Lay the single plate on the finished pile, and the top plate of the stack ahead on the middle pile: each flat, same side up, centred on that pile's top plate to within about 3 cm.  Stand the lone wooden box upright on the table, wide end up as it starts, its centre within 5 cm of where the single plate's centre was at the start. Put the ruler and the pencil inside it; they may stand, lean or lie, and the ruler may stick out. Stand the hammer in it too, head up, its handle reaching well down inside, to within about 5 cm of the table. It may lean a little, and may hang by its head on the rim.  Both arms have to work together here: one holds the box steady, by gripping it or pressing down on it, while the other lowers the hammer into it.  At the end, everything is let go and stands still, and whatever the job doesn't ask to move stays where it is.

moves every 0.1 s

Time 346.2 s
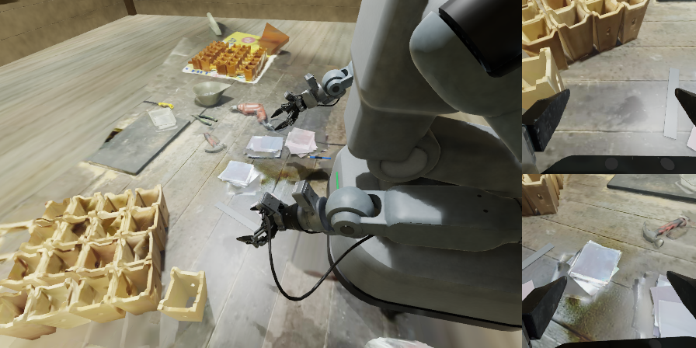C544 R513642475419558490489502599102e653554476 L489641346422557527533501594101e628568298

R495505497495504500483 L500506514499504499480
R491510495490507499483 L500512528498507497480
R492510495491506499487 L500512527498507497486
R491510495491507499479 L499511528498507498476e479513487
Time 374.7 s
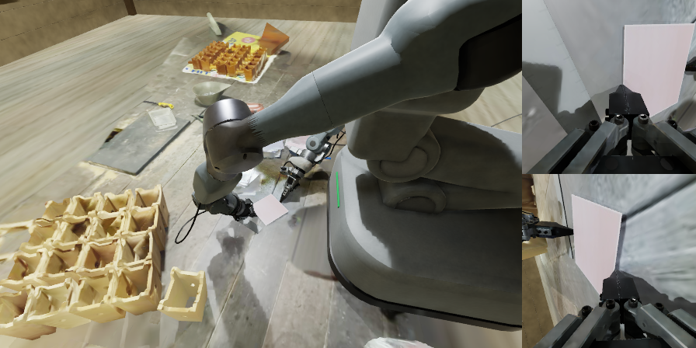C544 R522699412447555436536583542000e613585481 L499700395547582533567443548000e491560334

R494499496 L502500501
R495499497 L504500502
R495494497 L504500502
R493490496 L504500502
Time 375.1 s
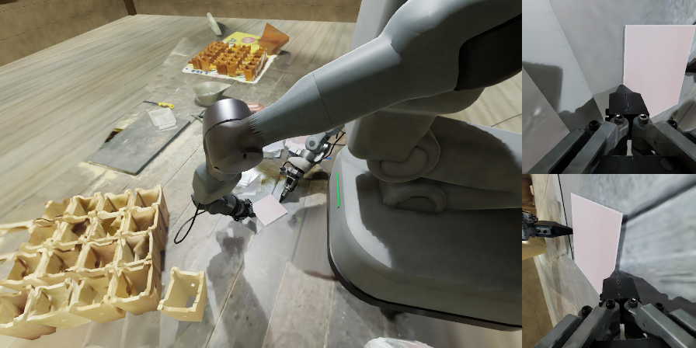C544 R522699412448556436536583543000e613585482 L498700394546582533567443548000e491560334

R494484497499500501514 L505500502
R493479499499501502510 L505500502
R492479499499501502515 L506500502
R491479498499501502509 L506500502
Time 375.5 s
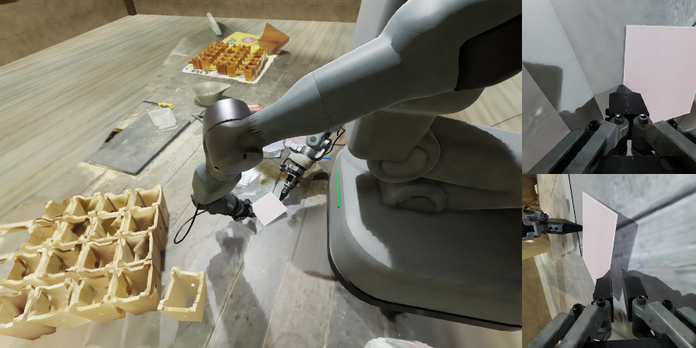C544 R522694412448557436537582543013e615582484 L498700394546582533567443548000e491560334

R490480497499501502514 L506500502
R488479496498501502511 L506500502
R487479495498501502511 L506500502
R486479496499501502507 L507500503
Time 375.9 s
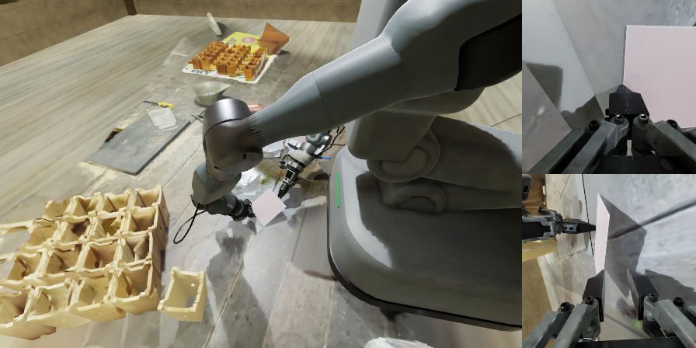C544 R521689411448556436537583542025e617580486 L497700394546583533567443548000e491559334

R485479494499500502505 L507500503
R485479493 L507500503
R484481494 L507500503
R485483494e503501497 L508500503
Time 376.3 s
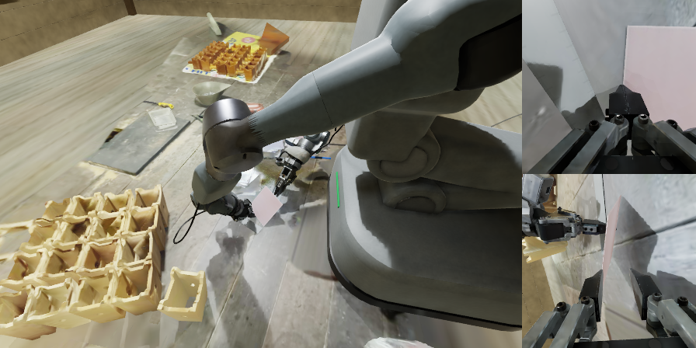C544 R516681408448555435536584542029e617579487 L497700394546583533567444548000e491559334

R487485496e503501497 L508500503
R489486496 L507500503
R492487496 L506500502
R494487497 L503501500
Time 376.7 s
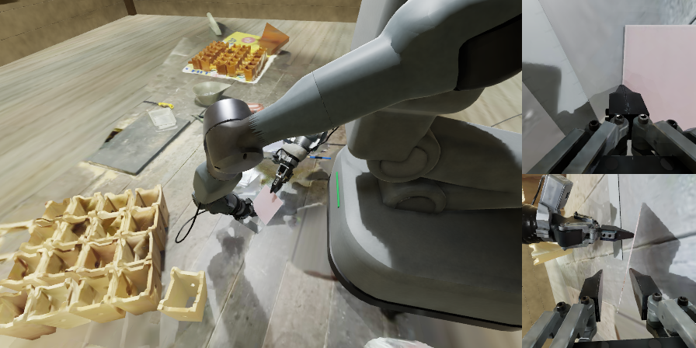C544 R512676406447555435535584542030e617579486 L499700395547582533567442547000e491560335

R497492499
R499497501
R501510501500501500495
R502521500500501500495
